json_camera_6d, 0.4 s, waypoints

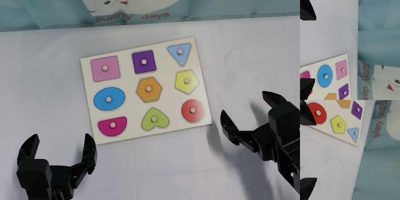R 215 7 898, -31 -56 77, 91 -42 7, 97. L -193 74 859, 1 -70 71, 100 -1 -3, 105. Camera 952, 0 -18 -98
{"right": {"position": [0.215, 0.007, 0.898], "rotation": [-0.285, -0.715, -0.638, 0.905, -0.419, 0.066], "gripper": 0.097}, "left": {"position": [-0.193, 0.074, 0.859], "rotation": [-0.030, -0.711, -0.702, 0.999, -0.014, -0.028], "gripper": 0.105}}

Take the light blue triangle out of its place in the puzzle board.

{"right": {"position": [0.166, -0.040, 0.911], "rotation": [-0.414, -0.671, -0.615, 0.808, -0.582, 0.090], "gripper": 0.069}, "left": {"position": [-0.193, 0.074, 0.859], "rotation": [-0.030, -0.711, -0.702, 0.999, -0.014, -0.028], "gripper": 0.105}}
